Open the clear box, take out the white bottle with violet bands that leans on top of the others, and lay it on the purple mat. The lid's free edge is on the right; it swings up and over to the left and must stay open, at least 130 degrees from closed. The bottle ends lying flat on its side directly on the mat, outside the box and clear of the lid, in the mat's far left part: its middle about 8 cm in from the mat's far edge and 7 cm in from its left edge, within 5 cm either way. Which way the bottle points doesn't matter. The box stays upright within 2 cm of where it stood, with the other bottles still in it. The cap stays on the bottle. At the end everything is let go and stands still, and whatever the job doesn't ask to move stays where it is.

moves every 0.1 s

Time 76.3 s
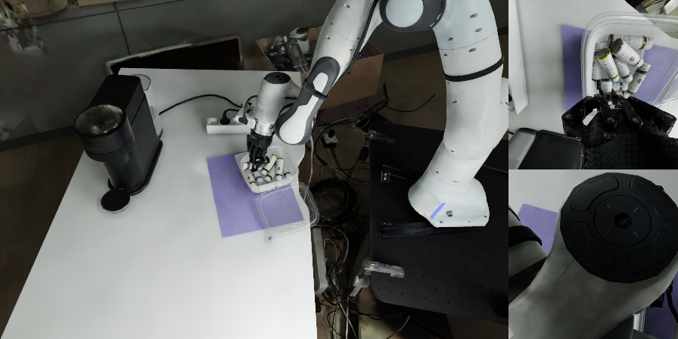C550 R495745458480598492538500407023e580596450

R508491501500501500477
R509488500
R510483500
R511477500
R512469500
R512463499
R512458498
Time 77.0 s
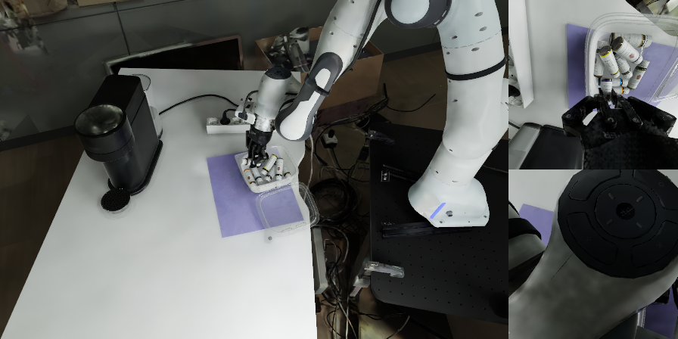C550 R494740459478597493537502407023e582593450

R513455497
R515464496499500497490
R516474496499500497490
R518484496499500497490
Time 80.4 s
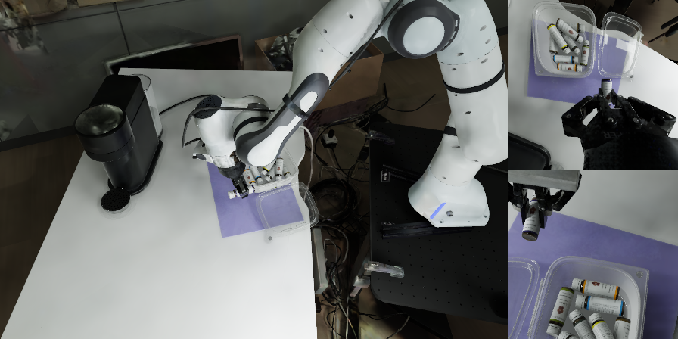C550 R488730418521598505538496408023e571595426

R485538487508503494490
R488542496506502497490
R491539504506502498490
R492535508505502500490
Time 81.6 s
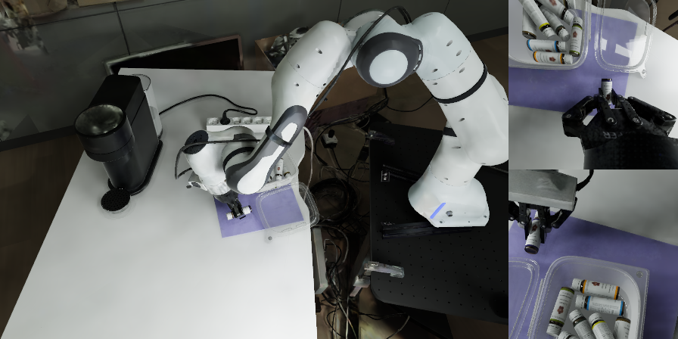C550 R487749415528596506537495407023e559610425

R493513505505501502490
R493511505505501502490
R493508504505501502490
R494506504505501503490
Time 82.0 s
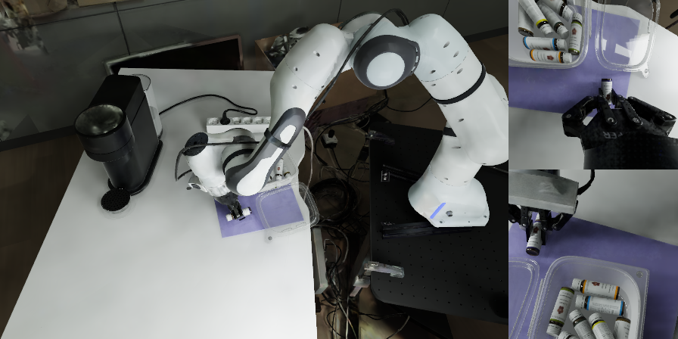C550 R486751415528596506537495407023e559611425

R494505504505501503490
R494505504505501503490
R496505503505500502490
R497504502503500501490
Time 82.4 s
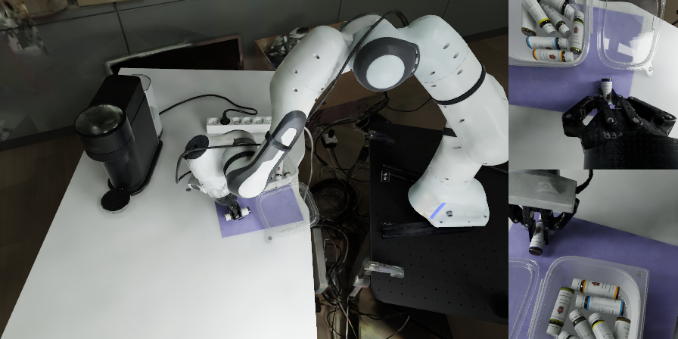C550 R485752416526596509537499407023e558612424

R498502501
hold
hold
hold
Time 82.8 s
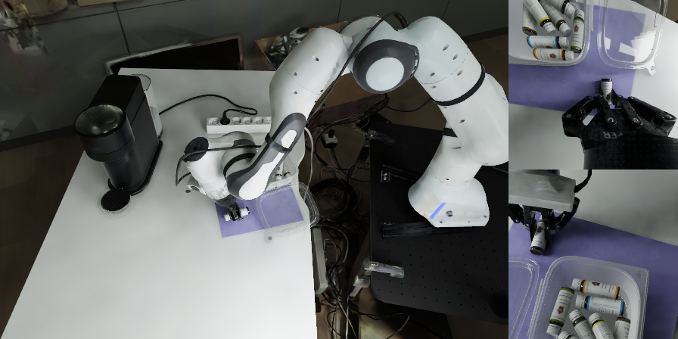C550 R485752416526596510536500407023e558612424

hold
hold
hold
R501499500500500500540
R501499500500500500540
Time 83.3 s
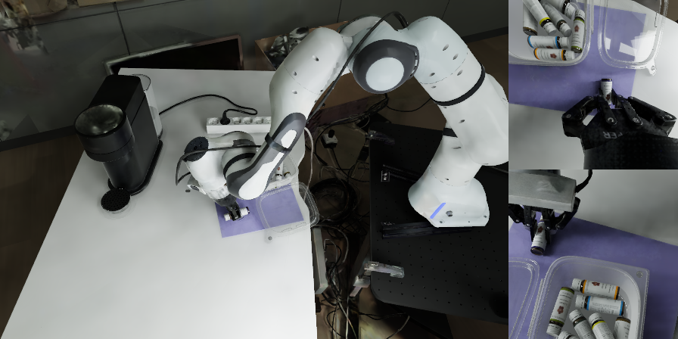C550 R485752416526596510536500407027e558612424

R501495500500500500540
R501492500500500500540
R501480500500500500540
R502468499500500500538
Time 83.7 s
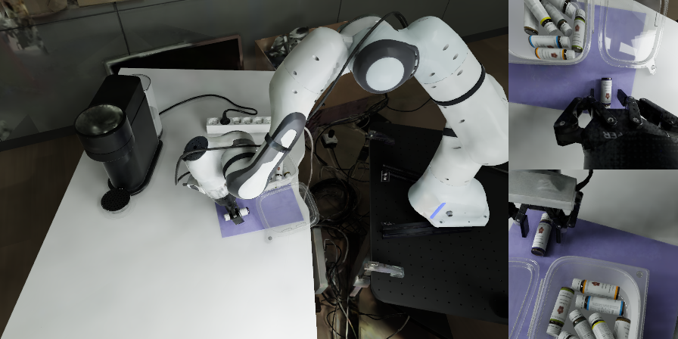C550 R484751416525596510536501407064e558611424

R503455499500500499529
R507444499499500498520
R510444499499500498511
R512448499
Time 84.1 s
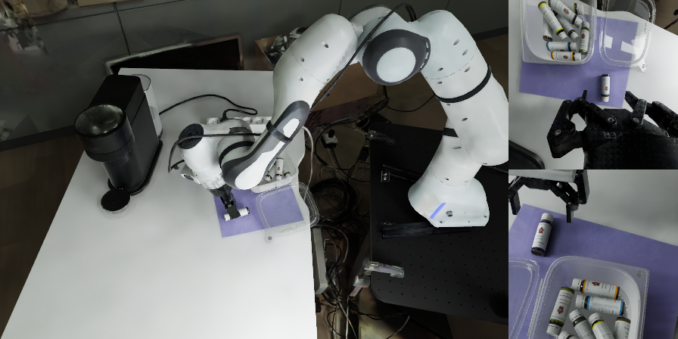C550 R481739417523596512536503407088e562606423

R515460498498500497500
R517470497497500497500
R517481496497500497500
R517488496497499497500
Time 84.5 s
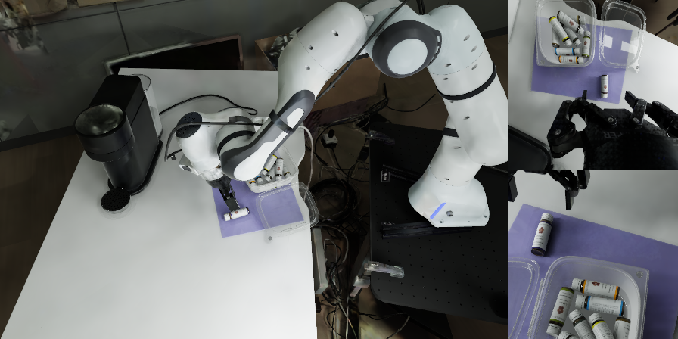C550 R481732417523596513536504407088e565602423

R516492497497499497500
R516493497497499497500
R515493497497499497500
R514492497497499497500
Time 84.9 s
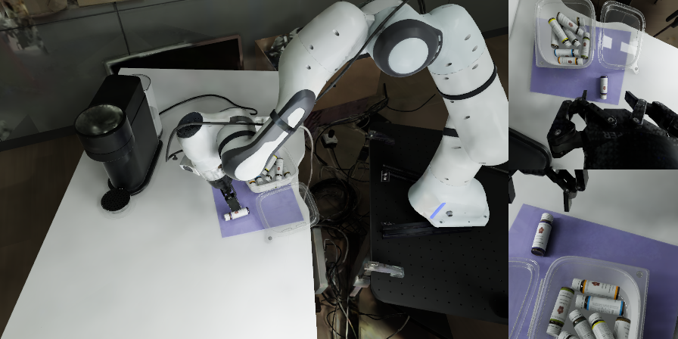C550 R482732417524596512536503407088e565601423

R512492497497499498500
R508493498
R505495499
R503498500
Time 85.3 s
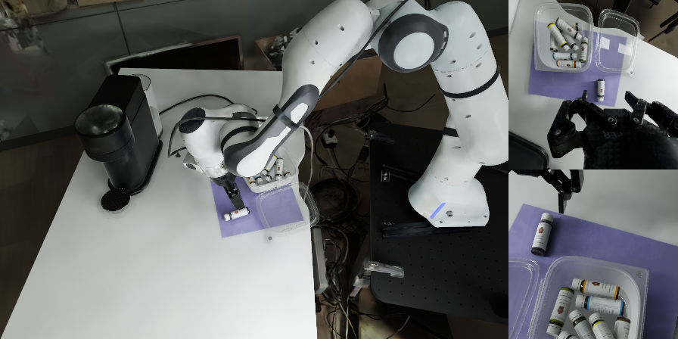C550 R485729416525596510537500407088e567599423

hold
R499502499
R498503499
R497502500
R497502500
R497502500
R497502500
R497502500
R497502500
R497502500
R497502500
R497502500
R497502500
R497502500
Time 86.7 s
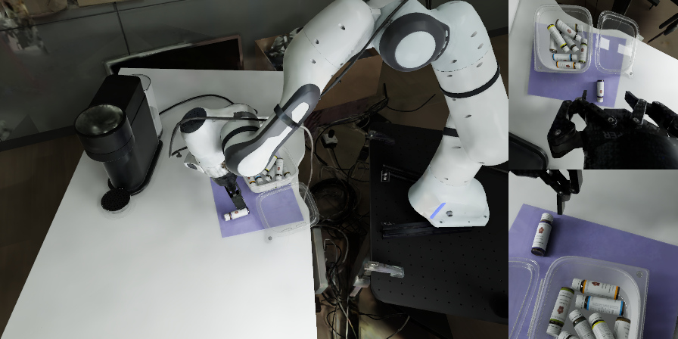C550 R485729416526596510537500407088e567599423

R497502500
R498501500
hold
hold
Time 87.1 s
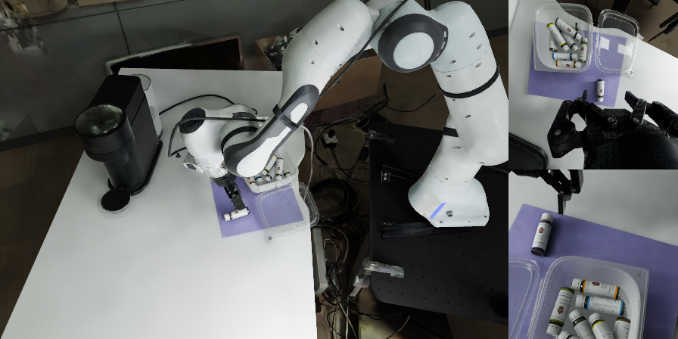C550 R485730416525596510537500407088e567599423

hold
hold
hold
hold
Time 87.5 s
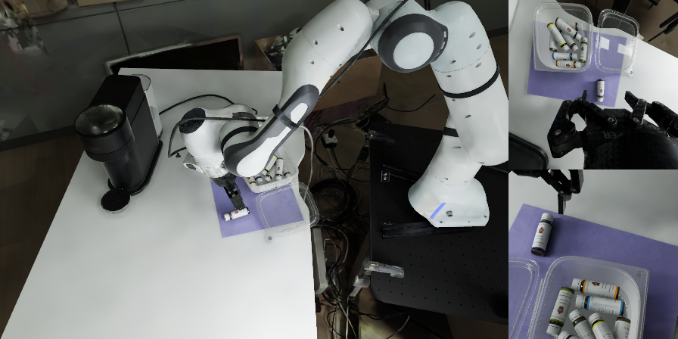C550 R485730416525596510537500407088e567599423

done
